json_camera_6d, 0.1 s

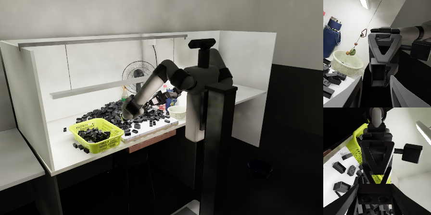R -67 -37 1729, -76 42 -49, -46 -89 -5, 41. L -101 -25 1716, 70 -41 58, 53 -24 -81, 36. Camera 753, 0 -94 -34
{"right": {"position": [-0.067, -0.037, 1.729], "rotation": [0.454, -0.190, -0.870, -0.458, -0.888, -0.045], "gripper": 0.041}, "left": {"position": [-0.101, -0.025, 1.716], "rotation": [-0.471, -0.880, -0.051, 0.531, -0.237, -0.814], "gripper": 0.036}}

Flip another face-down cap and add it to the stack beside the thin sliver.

{"right": {"position": [-0.066, -0.037, 1.729], "rotation": [0.454, -0.190, -0.870, -0.459, -0.888, -0.046], "gripper": 0.036}, "left": {"position": [-0.094, -0.028, 1.718], "rotation": [-0.460, -0.887, -0.045, 0.525, -0.231, -0.819], "gripper": 0.036}}
